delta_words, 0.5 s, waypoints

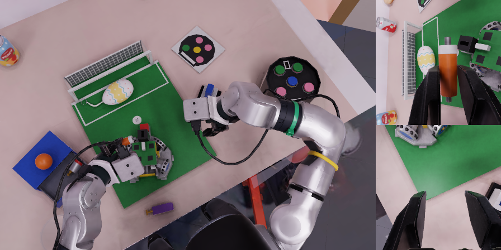R 39 769 257, -41 91 -5, -11 1 99, 41. L -153 743 203, 28 58 77, 35 68 -64, 18. Camera 915, 0 95 32, 100 0 0

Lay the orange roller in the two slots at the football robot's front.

R right 0 tipaway 0 open 1 L right 33 down 70 near 38 tipnear 11 cw 12 tipleft 4 close 18
